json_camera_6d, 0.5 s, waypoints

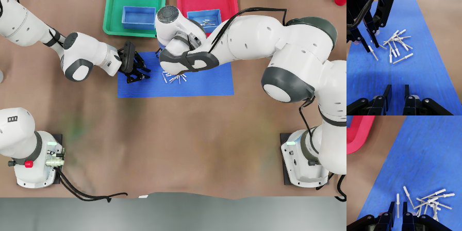R -9 -228 1312, 3 25 97, 49 84 -23, 16. L -111 -176 1316, 70 23 67, -11 97 -23, 24. Camera 1257, -1 -23 -97
{"right": {"position": [-0.009, -0.228, 1.312], "rotation": [0.871, -0.481, 0.104, 0.491, 0.839, -0.234], "gripper": 0.016}, "left": {"position": [-0.111, -0.176, 1.316], "rotation": [0.706, -0.085, -0.703, -0.108, 0.968, -0.225], "gripper": 0.024}}

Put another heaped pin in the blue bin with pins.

{"right": {"position": [-0.015, -0.226, 1.326], "rotation": [0.879, -0.467, 0.092, 0.476, 0.854, -0.208], "gripper": 0.016}, "left": {"position": [-0.112, -0.177, 1.318], "rotation": [0.708, -0.089, -0.701, -0.105, 0.968, -0.230], "gripper": 0.024}}
